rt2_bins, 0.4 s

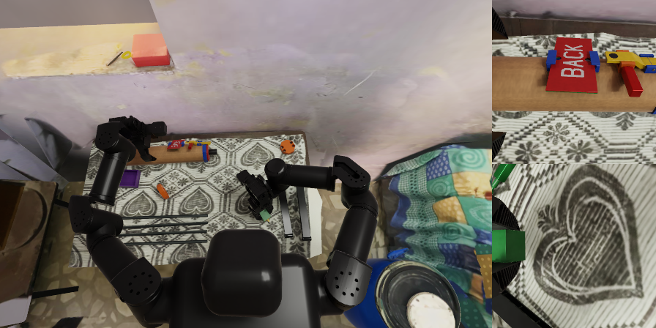R 262 -90 43, -25 -16 -96, 51 -86 1, 34. L 552 365 102, 0 -16 -99, -100 -1 0, 94. Camera 72 -13 1153, 35 -1 -94, -4 -100 -1

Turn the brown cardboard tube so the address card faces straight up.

0 121 128 129 128 130 185 205 128 129 128 128 128 128 1
